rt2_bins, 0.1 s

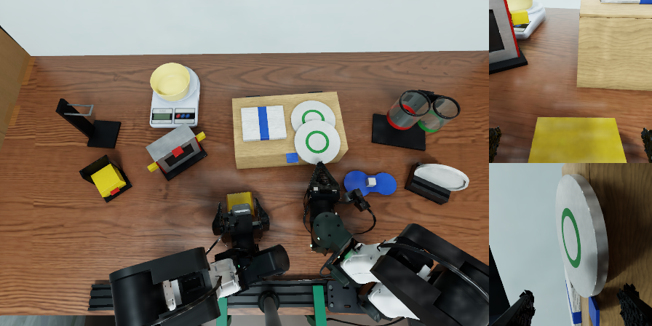R 293 -130 122, 99 -3 -15, -15 0 -99, 49. L 224 71 59, 96 14 -24, 14 -99 -2, 88. Camera 64 34 799, 35 3 -94, 1 -100 -3

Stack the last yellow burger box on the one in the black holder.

0 128 128 128 128 128 128 112 128 129 128 127 135 128 1
